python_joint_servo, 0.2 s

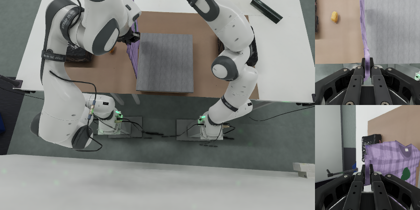R joints 18 22 30 -54 17 117 45, 532 162 564, 17 76 -63, 1 -64 -77, 11. L joints -7 -49 -25 -107 -12 79 -26, 227 166 506, 30 0 -95, -1 -100 0, 11. Camera -221 8 1101, 25 1 -97, 5 -100 0
right.servo_j([0.314, 0.390, 0.526, -0.941, 0.299, 2.040, 0.792])
right.gripper.move(0.011)
left.servo_j([-0.126, -0.851, -0.428, -1.867, -0.202, 1.383, -0.460])
left.gripper.move(0.011)

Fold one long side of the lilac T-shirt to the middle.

right.servo_j([0.324, 0.433, 0.539, -0.872, 0.315, 2.018, 0.786])
right.gripper.move(0.000)
left.servo_j([-0.107, -0.814, -0.438, -1.843, -0.171, 1.386, -0.451])
left.gripper.move(0.000)
